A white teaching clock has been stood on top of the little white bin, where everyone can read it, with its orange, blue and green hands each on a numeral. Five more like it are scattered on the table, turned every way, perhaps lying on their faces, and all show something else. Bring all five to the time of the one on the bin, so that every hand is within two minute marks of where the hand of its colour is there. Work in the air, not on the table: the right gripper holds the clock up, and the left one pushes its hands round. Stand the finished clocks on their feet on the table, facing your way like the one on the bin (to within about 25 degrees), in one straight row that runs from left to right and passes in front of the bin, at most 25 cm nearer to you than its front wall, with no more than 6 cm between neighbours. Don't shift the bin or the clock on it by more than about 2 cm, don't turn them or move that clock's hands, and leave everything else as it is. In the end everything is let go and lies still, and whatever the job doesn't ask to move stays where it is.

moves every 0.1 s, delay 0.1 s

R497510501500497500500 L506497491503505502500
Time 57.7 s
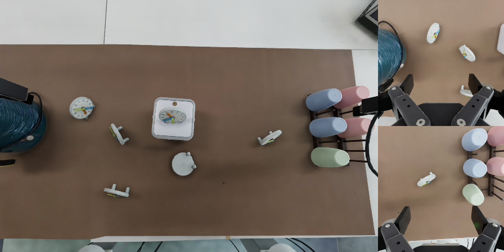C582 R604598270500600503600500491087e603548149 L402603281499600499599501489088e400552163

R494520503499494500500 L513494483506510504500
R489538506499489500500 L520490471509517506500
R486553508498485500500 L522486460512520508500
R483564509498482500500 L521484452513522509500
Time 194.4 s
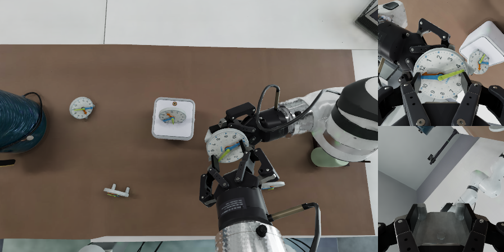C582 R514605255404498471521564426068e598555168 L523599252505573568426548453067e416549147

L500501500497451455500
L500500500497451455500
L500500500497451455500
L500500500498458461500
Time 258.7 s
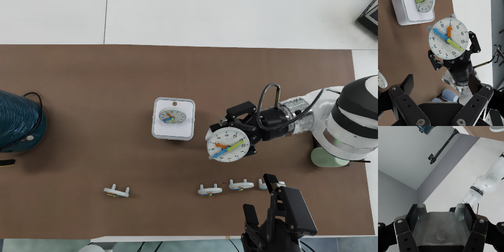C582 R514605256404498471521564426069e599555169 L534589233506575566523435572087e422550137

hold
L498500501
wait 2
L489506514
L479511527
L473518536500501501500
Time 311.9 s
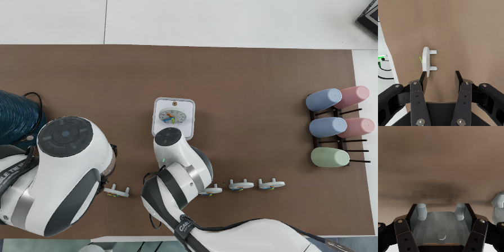C582 R492687211504583445600500506069e567571178 L438650233479594473523531592048e412548145

R500512506 L501501501
R500507506 L501501501
R500505506 L501501501
R500503505 L501501501
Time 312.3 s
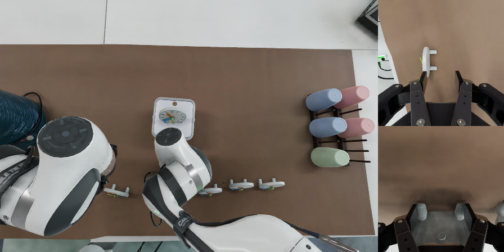C582 R492690212503583445600499505069e566572179 L438650233479594473523531592048e412548145

R501503505 L501501501
R501503505
R501503505
R500502504
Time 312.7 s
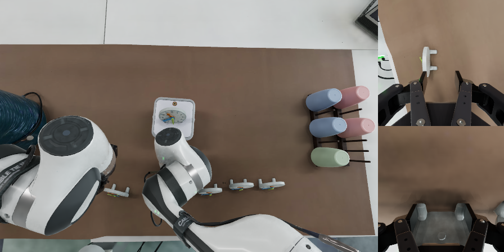C582 R492691212504584445600499506069e566572179 L438650233479594473523532592048e412548145

R500502503 L501499502
L501499502
L501499502
L501499502
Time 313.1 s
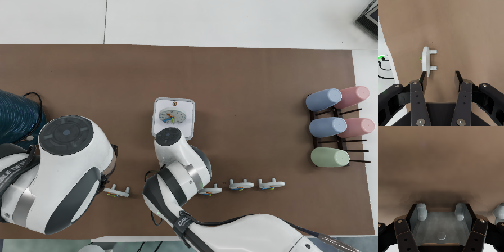C582 R493691213504584446600499505069e566572179 L438650233479594472523532592048e412548145

hold
hold
hold
hold
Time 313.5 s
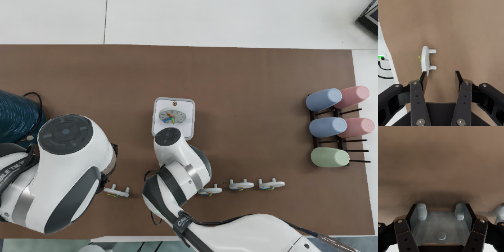C582 R492691213504584446600498505069e565572179 L439650233480594473523532592048e411548146

hold
hold
hold
R500499500500500500519 L499506490
R500499499500500500519 L499513481
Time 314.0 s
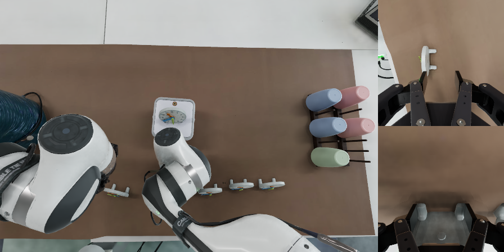C582 R492691213504584446600498505069e565572179 L439650233480594473524532592048e411548146

R500494506500500500519 L499526465500501501500
R499489512500500500513 L498537452
R504477522500502500500 L493541449
R509467528499504500500 L487540452504500503500
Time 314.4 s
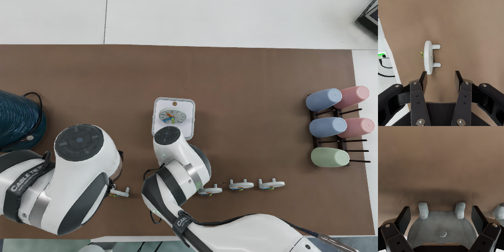C582 R492690215504585447600499505087e566572179 L441658226481593469525535590048e412548144

R524456526498510500500 L483533464505500503500
R537447521498516500500 L481527474505500502500
R548441511497520501500 L483521482505500502500
R553436501497522502500 L484517487504500501500
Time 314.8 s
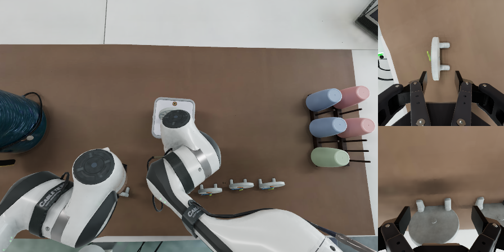C582 R497680226500586448600497495087e570570179 L439669217479593470524535591048e414548140

R557437491497523503500 L488510490504500501500
R559440485497524503500 L490504492503500501500
R561444482497524504500 L491500493503500501500
R561447482497524504500 L492499494503500501500
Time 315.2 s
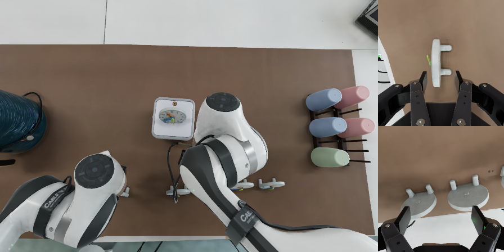C582 R513663231489586449596497474087e581560171 L438673216479593470524534591048e414548139

R562450482497524504500 L492499494503500501500
R561453483498524504500 L492499494503500501500
R561456484498524505500 L492498495503501501500
R561458484498524505500 L492496498503501501500
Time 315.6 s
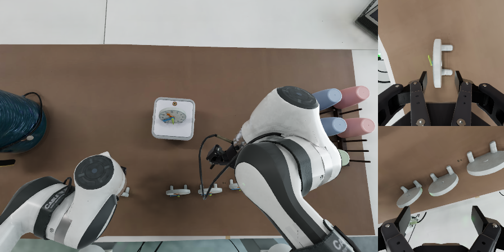C582 R530651232479586453589497455087e591553160 L438673215480593470524534591048e414548139

R556463484498523505500 L494495500503501501500
R551466484498521505500 L496495501
R539473484498518505500 L498497502
R529478484498515505500
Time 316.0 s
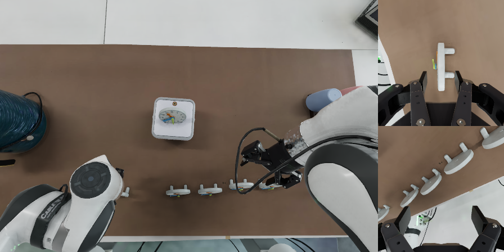C582 R552639232468586459576497435087e600548148 L436672214478594473524532592048e416548134

R514486484498510505500 L501501502
R504491484499506505500 L501502501
R497495484499503505500 L502502501
R495496485499502505500 L502502501
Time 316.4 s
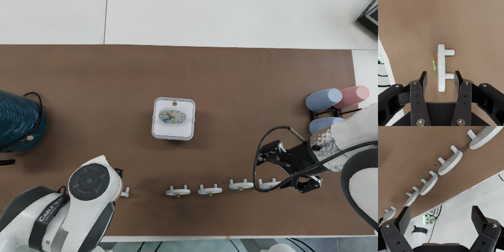C582 R558635232465586462570497428087e603547143 L435672214478594474524531592048e416549133

R495496486499502505500 L503502501
R495496486499502505500 L503502501
R497496487499502504500 L503502501
R499497491500501503500 L503502501
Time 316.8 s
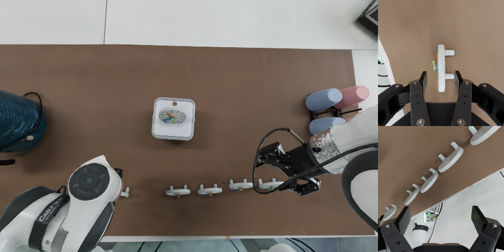C582 R557635230462584462569498428087e603547142 L435672214478594474524531592048e416549133

R500497495 L503502501
R500499498 L502502501
L502501501
R499502502 L502500501
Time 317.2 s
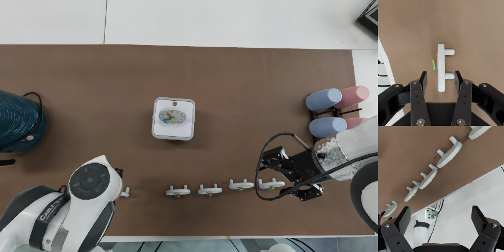C582 R557633228460583462568500427087e604547139 L435672214478594473524532592048e416548133

R499502503 L501499502
R500502503 L501498502
R500502504 L501498502
R500502504
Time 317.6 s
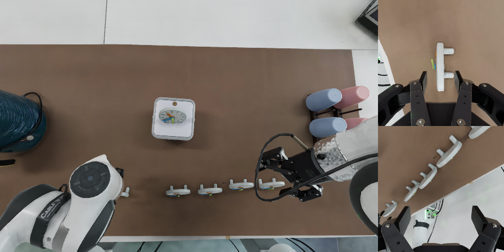C582 R557633228460583462568500427087e604547139 L436673214479594473524532592048e416548134

R500502504
R500502504
R499502503
R499502503
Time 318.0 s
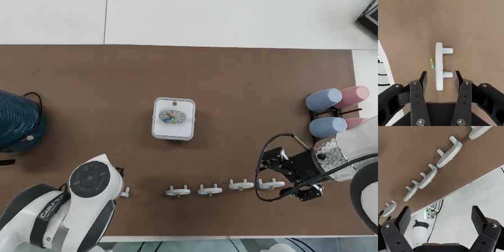C582 R557634228460583462569500427087e604547139 L436672214479594473525532592048e416548134

R499501503
R499501503
R499500502
R499499502
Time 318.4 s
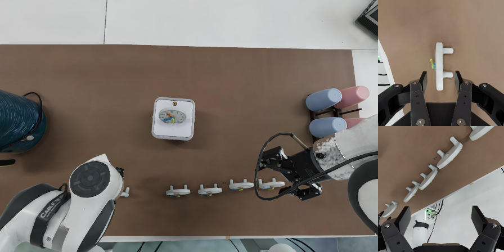C582 R557634228460583462568500427087e604547139 L436672214479594473524532592048e416548134

R499498502
R500498501
R500498501 L499500500500500500460
L499500500500500500460
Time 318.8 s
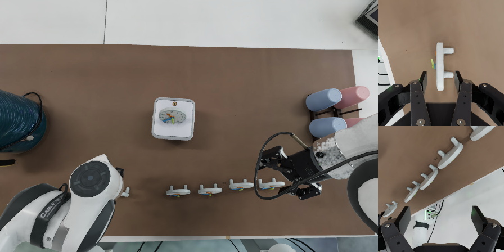C582 R557634229460584462568500427087e604547140 L436672214479594473524532592048e416548134

L499500500500500500460
L499500500500500500467
L499500500500500500482
L499500500500500500490
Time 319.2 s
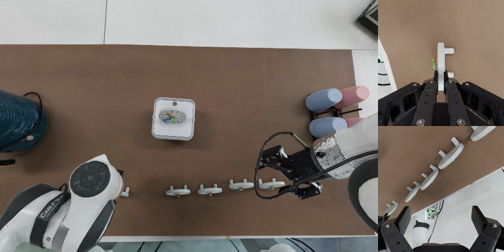C582 R557634229460584463568500427087e604547140 L436672214479594473524532592011e416548134

L499500500500500500490
L499500500500500500490
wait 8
L500488500
L501476500
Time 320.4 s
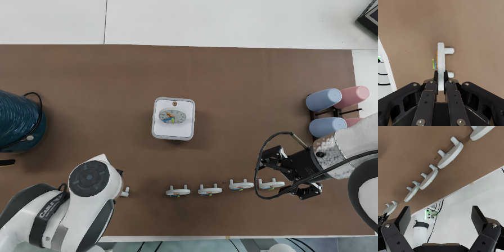C582 R557634229460583462569500427087e604547140 L436672214479594473524532592011e416548134

L508470500501511500490
L515468500502521500490
L522475499503530501490
L524481497504535502490
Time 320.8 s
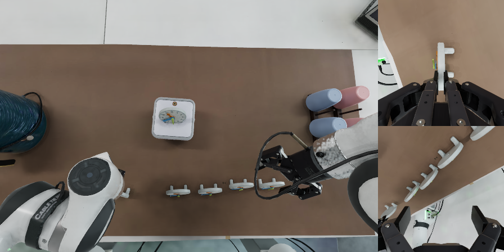C582 R557634229460583462569500427087e604547140 L439667215478594473533534588011e415548134

L525490497504536502490
L525496498503535502490
L519505500504525502490
L515513502504515501490
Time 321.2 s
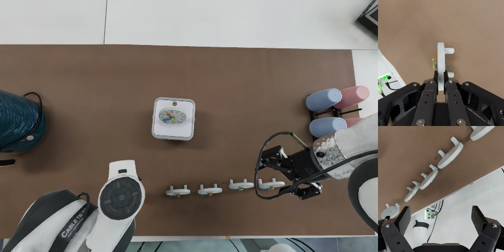C582 R557634229460583462569500427087e604547140 L447665214470594482560533573011e416549131

L508517502503508501490
L502521502501505500490
L500521502
L499519502
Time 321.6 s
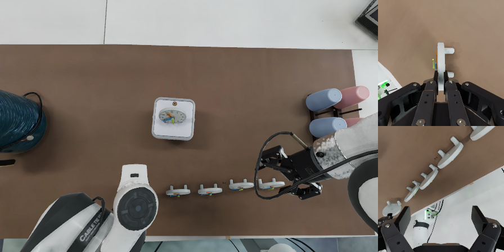C582 R557634229460583462569500427087e604547140 L450668214468594486566533567011e416549132

L499514502
L499509502
L499506502503500501490
L499504502503500501490
